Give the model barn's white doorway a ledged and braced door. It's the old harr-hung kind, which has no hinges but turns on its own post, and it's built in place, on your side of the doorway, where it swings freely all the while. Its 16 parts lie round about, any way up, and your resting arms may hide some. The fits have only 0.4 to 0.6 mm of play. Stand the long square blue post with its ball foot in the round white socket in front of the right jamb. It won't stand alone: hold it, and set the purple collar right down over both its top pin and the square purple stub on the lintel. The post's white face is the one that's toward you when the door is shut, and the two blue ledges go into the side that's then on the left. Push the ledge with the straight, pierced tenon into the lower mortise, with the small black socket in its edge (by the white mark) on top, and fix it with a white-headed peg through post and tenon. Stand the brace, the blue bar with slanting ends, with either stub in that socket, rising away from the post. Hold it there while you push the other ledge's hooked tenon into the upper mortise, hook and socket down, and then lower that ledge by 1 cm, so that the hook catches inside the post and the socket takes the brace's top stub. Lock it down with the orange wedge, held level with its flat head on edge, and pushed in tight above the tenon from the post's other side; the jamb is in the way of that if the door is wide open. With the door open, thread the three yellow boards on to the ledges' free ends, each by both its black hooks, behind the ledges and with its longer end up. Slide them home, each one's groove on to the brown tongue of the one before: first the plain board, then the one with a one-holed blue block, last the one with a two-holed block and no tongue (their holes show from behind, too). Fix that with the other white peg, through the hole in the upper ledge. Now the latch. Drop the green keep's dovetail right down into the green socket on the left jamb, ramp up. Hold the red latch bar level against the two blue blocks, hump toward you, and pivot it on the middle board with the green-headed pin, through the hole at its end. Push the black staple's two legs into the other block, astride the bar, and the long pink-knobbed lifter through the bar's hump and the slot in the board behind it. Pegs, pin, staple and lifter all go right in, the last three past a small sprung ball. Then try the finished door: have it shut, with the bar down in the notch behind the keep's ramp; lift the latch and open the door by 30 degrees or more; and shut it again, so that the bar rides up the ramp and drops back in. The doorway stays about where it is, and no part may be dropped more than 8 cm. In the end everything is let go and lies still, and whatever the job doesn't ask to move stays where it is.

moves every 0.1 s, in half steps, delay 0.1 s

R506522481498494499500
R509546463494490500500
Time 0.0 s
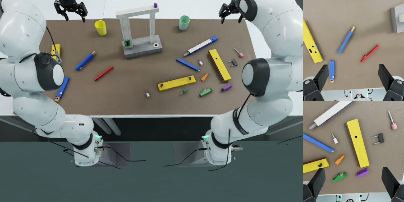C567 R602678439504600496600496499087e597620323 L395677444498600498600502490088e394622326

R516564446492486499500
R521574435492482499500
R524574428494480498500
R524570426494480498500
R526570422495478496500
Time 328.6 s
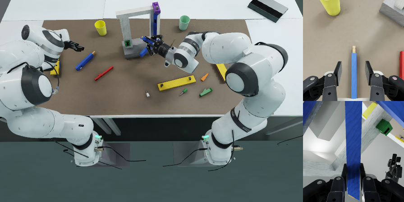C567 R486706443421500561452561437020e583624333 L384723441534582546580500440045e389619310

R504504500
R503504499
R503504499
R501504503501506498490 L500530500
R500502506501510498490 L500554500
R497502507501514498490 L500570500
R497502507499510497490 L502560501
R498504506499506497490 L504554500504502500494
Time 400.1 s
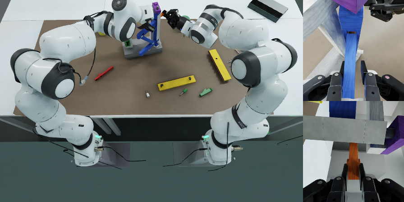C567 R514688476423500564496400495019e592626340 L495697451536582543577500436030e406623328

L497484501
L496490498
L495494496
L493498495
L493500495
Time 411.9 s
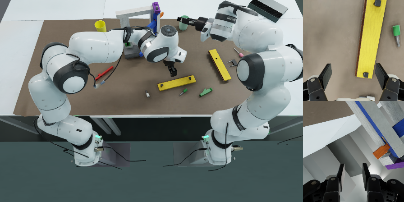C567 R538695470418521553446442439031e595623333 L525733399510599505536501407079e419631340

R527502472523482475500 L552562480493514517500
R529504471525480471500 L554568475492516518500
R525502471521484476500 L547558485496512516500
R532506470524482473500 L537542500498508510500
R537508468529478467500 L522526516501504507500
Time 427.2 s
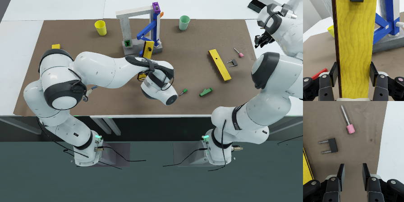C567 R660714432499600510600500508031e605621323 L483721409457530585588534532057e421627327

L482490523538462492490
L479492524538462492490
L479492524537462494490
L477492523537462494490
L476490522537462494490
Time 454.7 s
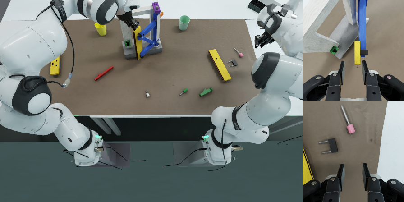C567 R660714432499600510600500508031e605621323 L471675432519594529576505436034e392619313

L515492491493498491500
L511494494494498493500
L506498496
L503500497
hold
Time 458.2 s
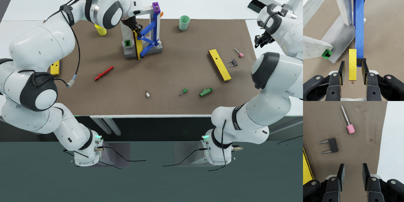C567 R660714432499600510600500508031e605621323 L475685434522594526577500436034e396620316

hold
hold
hold
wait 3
L502500501500500500466
L501500503500500500466
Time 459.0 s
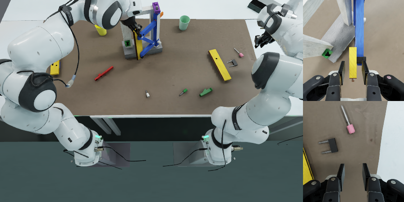C567 R660714432499600510600500508031e605621323 L475685434522594526576500436033e395620316

L501500503500500500467
L501500503500500500483
L501500503500500500487
L501500503500500500487
L501500503500500500487
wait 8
L512500514
L522500524
L530500536
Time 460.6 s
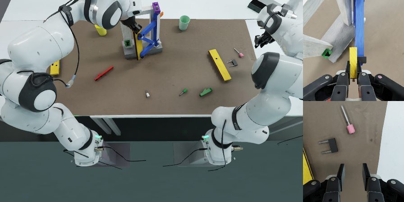C567 R660714432499600510600500508031e605621323 L475685434523594526576499436013e396620317

L537500546
L541500552
L542500554
L541500554
L539500553
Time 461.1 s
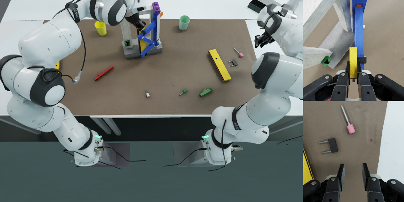C567 R660714432499600510600500508031e605621323 L482685441524594526576499436013e402621322

L538502550
L538502548
L538502548
L537502546
L529502536
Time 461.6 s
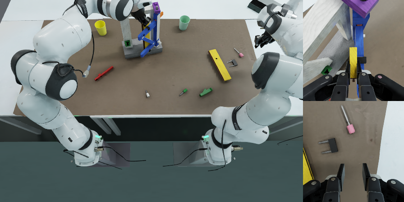C567 R660714432499600510600500508031e605621323 L488684448524593527576499436013e409624328

L527502533
L525502530
L522502526
L519502523
L518502520
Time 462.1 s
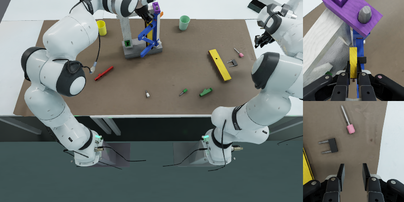C567 R660714432499600510600500508031e605621323 L492684453524593527577499436013e414626332

L515502517
L515504517
L513504516
L513504516
L515504517
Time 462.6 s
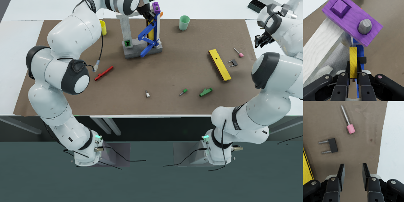C567 R660714432499600510600500508031e605621323 L493684455524593527577499436013e416628335

L512504514
L509504510
L510504508
L508504508
L508504508
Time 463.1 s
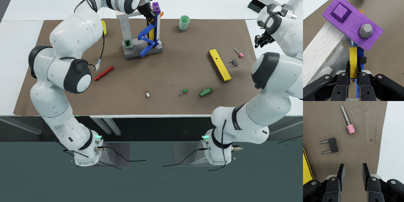C567 R660714432499600510600500508031e605621323 L494684456523594526577499436013e417628336

L508504508
L508504508
L507504505
L505504504
L501504503
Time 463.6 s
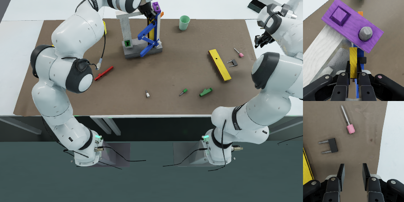C567 R660714432499600510600500508031e605621323 L494684457522594526576499435013e418629337

L502504501
L502504501
L502504501
L502504501
L502504501
L502504501
L502504501
L501504503
L502502501
L501502498
L501502498500500500514
L501502498500500500512
L501502498500500500512
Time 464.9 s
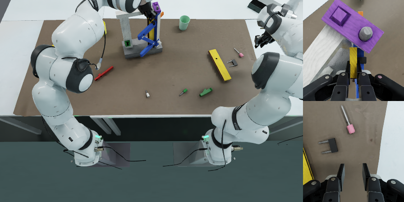C567 R660714432499600510600500508031e605621323 L495684457522594526576499435020e418629337

hold
L498490499
L495484496
L495484496
L494488493
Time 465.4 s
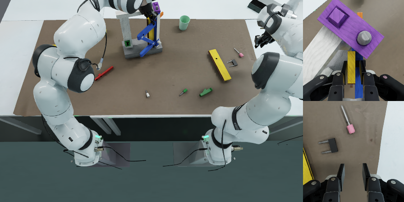C567 R660714432499600510600500508031e605621323 L495685457522594526576500435025e419630337

L492492492
L493496491
L493498491
L495502491
L495504491
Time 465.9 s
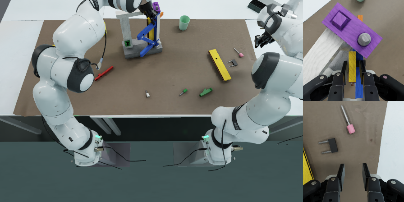C567 R660714432499600510600500508031e605621323 L495684458523594526576500435025e418629337

L495506491
L495506491
L497504492
L498502495
hold
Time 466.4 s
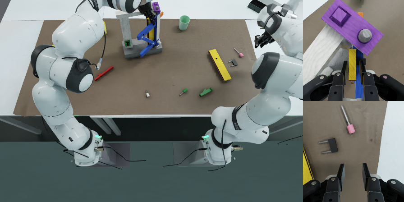C567 R660714432499600510600500508031e605621323 L494684457522594526576499436025e418629337

hold
hold
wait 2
R475514487492498499510 L498482495
R451526477484494498510 L493464491
R431536469476492496509 L490448487
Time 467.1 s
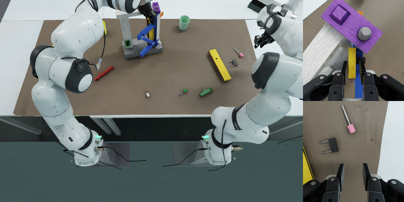C567 R657716431498600508600501509041e605621323 L494683456523594525576499435025e417628336

R422538463473492493516 L486438486
R421538461470494490516 L488434488
R424536458470496488514 L488434493
R427536457470496488519 L492454499
R429536457472496488517 L495472507
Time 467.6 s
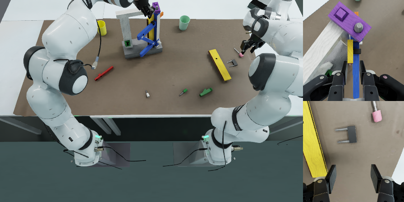C567 R643723426500600492599501517058e603621324 L492674452524594524576497435025e414627333

R433536459472496488516 L499488513
R434538460472494488507 L472504506500492504500
R434540462470494488500 L445514497500486506500
R434544466470494488500 L420520489497480507500
R436550471470494488500 L400524480497476507500
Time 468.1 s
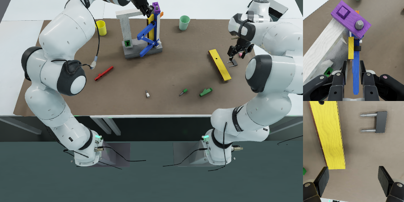C567 R626730416504597474597502523078e600621325 L488674450523594523578496437025e411625331

R439556475469494487500 L392524474497476507500
R441560475469494487500 L390524472498476506500
R464546487477498488500 L392526473500476506500
R485530500487500490500 L394526473500474506500
R505512509493502491500 L397526477500474506500
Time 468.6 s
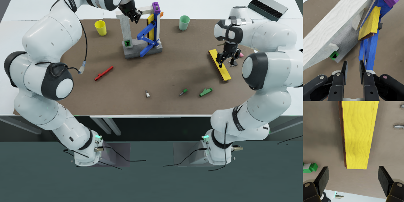C567 R614739411508592461596503528078e599622330 L470678444518596520585495448025e403622324

R512502512496502490500 L399526478502476505500
R514498512498502490500 L398526479502476505500
R512498514498504490500 L398524479502476505500
R507500514498504495500 L396524479501476507500
R504502512 L396522480501476507500
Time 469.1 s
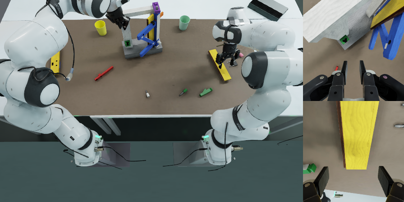C567 R615739411511591460596501528078e600623331 L455684439514597519591495458025e395620317

R501504509 L397520481501476507500
R500506504 L397520481502474505500
L396520480502474505500
L396520480502476505500
R502496496 L396518480501476507500
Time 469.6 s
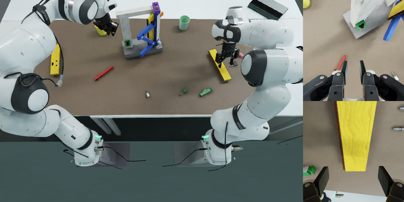C567 R615740412511591459596500527078e600623334 L437690433510598516596495472025e388619310

R502496496 L396518480501476507500
R502496496 L397518481501474507500
R501496498 L396518480501474507500
R499496497 L394516480501474507500
R499496497 L394516480501476507500
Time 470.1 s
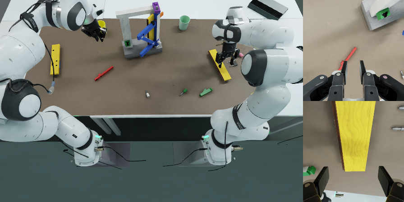C567 R615740412511591459596500526078e600624334 L420695427507599513599495485025e383620303

R499496497 L393516477500476506500
R499496497 L393516477499476508500
R499496497 L396514479499476508500
R500496496 L419506486501480509500
R500498496 L429502488501482507500
